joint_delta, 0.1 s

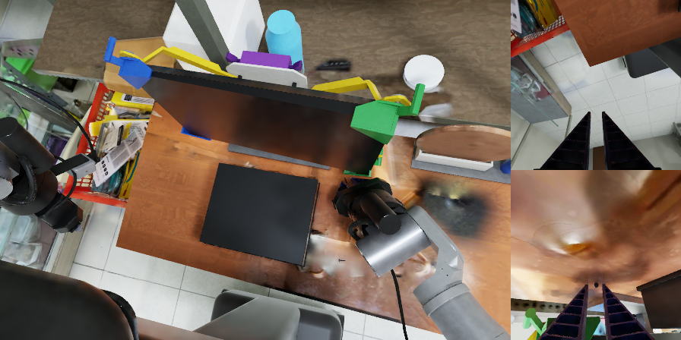R joints -14 -49 41 -99 -31 36 105, 368 -199 12, 43 25 -87, -50 86 0, 21. L joints -72 100 -85 -135 92 76 59, 157 340 216, -24 10 -97, -38 -93 0, 17. Camera 179 -173 854, 22 23 -95, 18 -96 -20

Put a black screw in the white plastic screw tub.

R497500502500497500498496 L500500500500500500500501
